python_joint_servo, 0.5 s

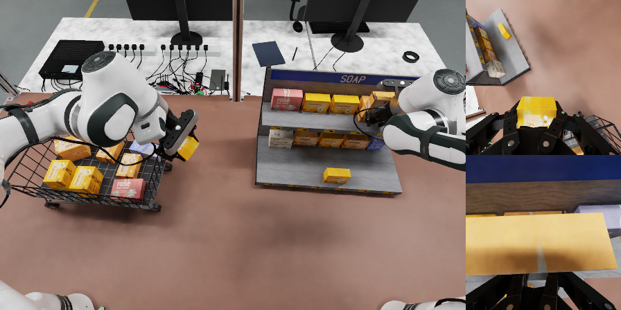R joints 12 -4 -7 -131 -10 151 17, 607 -486 276, 41 -6 -91, -8 -100 2, 35. L joints -26 -11 -11 -123 -19 126 95, 426 149 359, 6 -33 -94, -82 52 -24, 63. Camera -6 10 1011, 54 1 -84, 2 -100 0
right.servo_j([0.203, -0.069, -0.130, -2.290, -0.177, 2.636, 0.289])
right.gripper.move(0.035)
left.servo_j([-0.451, -0.187, -0.199, -2.145, -0.325, 2.207, 1.665])
left.gripper.move(0.063)

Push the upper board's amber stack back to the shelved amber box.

right.servo_j([0.281, -0.193, -0.139, -2.350, 0.023, 2.532, 0.176])
right.gripper.move(0.068)
left.servo_j([-0.542, -0.145, -0.247, -2.165, -0.371, 2.407, 1.999])
left.gripper.move(0.023)
